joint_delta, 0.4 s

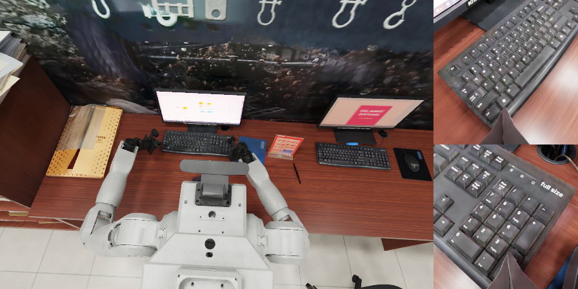R joints -9 -25 30 95 -20 -44 8, 599 -87 33, 59 40 -70, 56 -83 -1, 0. L joints 1 42 -5 -92 11 26 53, 586 326 108, 48 -60 -64, -79 -62 0, 0. Camera -116 -2 1331, 50 0 -86, 3 -100 2

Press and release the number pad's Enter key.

R482472504533494459529515
